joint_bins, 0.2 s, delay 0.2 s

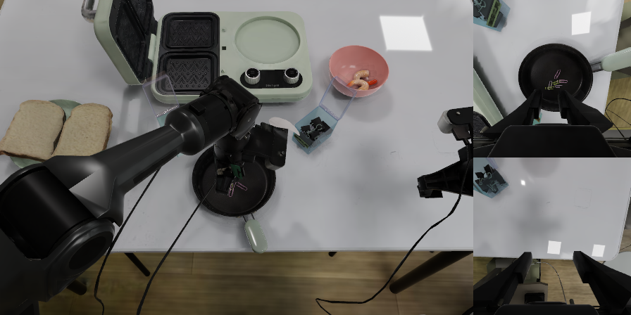R joints -12 73 -51 0 58 -16, 251 -337 141, 22 -6 -97, 8 -99 8, 70. L joints -44 118 -93 3 64 58, 326 18 71, 10 1 -100, -98 19 -9, 26. Camera 17 10 680, 47 0 -88, -1 -100 0

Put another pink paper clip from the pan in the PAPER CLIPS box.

128 128 128 128 128 128 213 127 130 127 126 129 132 83
